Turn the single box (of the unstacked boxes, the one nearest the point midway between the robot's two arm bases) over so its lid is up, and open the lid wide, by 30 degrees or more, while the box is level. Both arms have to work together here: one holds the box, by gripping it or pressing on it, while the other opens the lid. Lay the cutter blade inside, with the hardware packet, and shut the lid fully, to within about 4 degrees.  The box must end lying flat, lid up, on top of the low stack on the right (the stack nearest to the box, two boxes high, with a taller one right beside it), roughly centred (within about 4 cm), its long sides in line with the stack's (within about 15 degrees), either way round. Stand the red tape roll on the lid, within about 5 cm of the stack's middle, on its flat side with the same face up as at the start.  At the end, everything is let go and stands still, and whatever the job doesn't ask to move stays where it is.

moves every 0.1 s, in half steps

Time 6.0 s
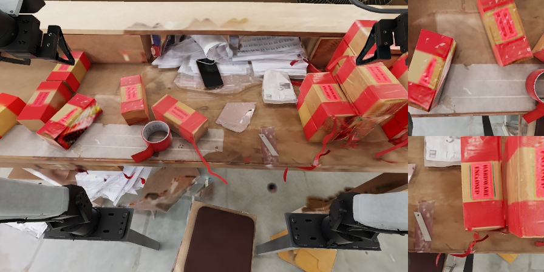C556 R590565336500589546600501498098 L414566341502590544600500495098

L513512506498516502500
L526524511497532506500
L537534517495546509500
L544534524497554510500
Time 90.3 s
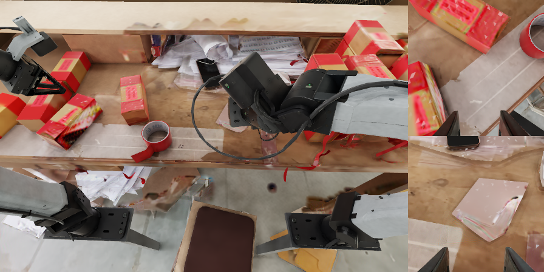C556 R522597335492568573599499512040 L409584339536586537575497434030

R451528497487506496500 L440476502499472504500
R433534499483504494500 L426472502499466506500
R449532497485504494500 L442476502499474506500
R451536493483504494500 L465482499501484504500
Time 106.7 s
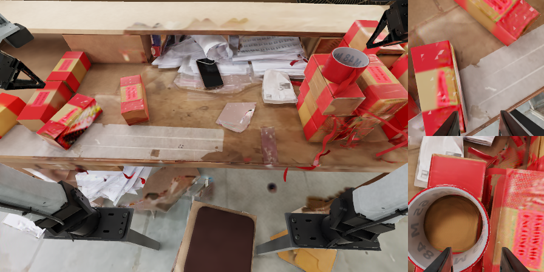C556 R598566354494588547599499514035 L399580340527587541585498447030

R483482466511498507500
R487490478509498507500
R487490482509498505500
R489484481511498505500
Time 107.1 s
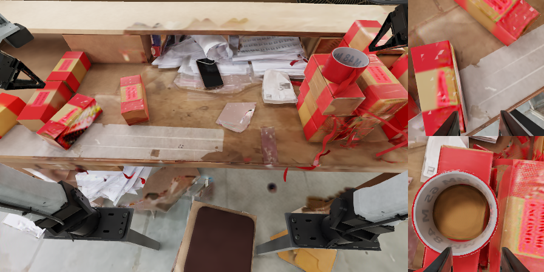C556 R597566351493587548599500515035 L399580340527587541585498447030

R489480481512500502500
R489480481514500502500
R490484487512500502500
R493486495510500503500
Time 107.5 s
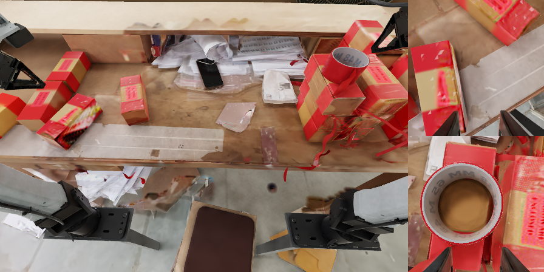C556 R596565348493586550599500515035 L399580340527587541585498447030

R496488501510500503500
R498490502508500503500
R496492501508500503500
R496490501508500503500
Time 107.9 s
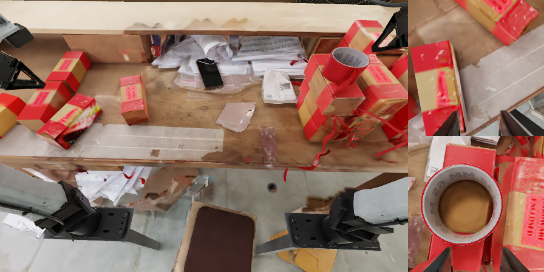C556 R596565348492586551599500515035 L399580340527587541585498447030

R496492501506500503500
R498490500506500501500
R498496500
R500500500
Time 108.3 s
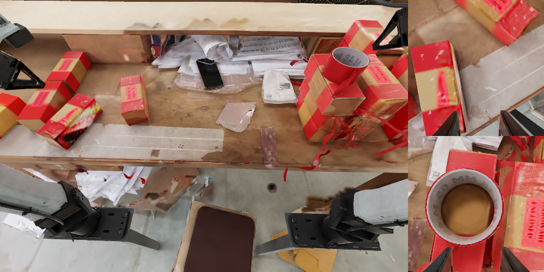C556 R595563348492584554599500515035 L399580340527587541585498447030

hold
hold
hold
hold
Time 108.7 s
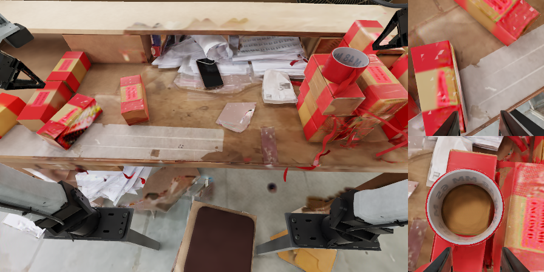C556 R595563348492584554599500515035 L399580340527587541585498447030

hold
hold
hold
hold
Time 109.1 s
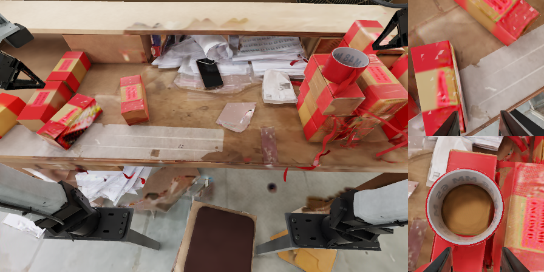C556 R595563348492584554599500515035 L399580340527587541585498447030

hold
hold
hold
hold
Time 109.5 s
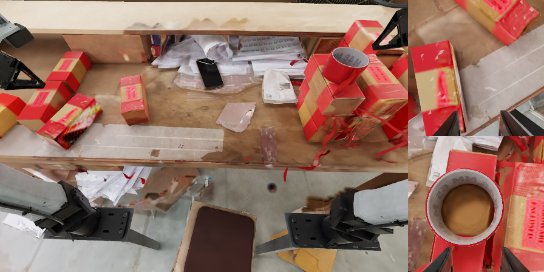C556 R595563348492584554599500515035 L399580340527587541585498447030

done
